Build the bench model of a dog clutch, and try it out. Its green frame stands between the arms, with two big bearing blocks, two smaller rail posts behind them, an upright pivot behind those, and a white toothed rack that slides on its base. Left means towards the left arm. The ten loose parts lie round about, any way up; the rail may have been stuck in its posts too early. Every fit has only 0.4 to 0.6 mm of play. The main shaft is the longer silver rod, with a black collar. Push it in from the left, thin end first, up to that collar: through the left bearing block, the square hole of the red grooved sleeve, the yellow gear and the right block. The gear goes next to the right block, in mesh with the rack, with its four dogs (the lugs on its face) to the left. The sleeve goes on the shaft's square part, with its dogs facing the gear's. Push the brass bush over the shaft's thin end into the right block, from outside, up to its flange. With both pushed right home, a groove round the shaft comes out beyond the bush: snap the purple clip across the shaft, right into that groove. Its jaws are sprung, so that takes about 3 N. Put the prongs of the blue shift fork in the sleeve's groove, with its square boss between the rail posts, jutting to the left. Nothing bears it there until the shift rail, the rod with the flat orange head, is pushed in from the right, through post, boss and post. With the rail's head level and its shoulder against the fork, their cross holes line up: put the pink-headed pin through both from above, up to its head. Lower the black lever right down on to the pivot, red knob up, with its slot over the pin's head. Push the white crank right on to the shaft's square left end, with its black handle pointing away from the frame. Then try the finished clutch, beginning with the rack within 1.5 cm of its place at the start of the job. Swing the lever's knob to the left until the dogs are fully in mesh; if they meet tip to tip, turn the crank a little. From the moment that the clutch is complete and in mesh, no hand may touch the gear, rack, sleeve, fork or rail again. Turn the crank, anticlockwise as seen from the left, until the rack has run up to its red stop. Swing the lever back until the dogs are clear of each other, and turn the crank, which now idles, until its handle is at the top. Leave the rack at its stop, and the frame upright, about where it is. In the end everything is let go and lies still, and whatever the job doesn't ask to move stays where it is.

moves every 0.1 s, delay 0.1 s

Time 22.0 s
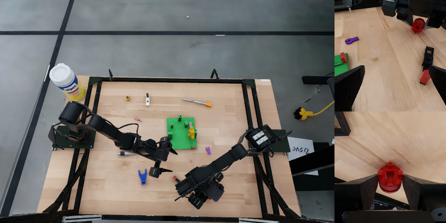C566 R549750255537586465568500573037 L509734293582552477472500404078

R499500500500500500489 L500492561501488508500
R499499500500500500489 L497491559501488508500
R500490500 L494492550501490507500
R502481501500501500490 L493493540500492505500
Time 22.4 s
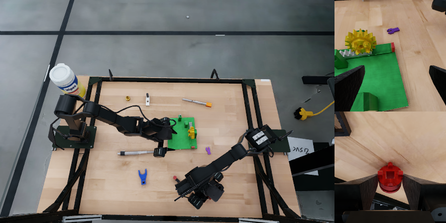C566 R549749255537586466568500573038 L509731317578561491489500401078

R508468508502511501490 L494496526500495503500
R514461515505521502490 L495497519500496503500
R507467525506531502490 L498498508
R495476531506536502490 L500498503
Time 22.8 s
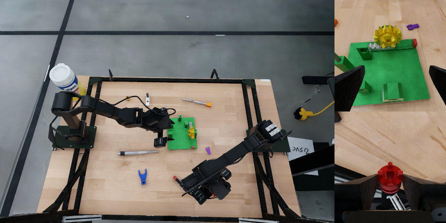C566 R553736259529588464581498559038 L508729327576565497496500400078

R484480536505539502490
R480480537505539501490
R478479539503540501490
R478479541502539502490
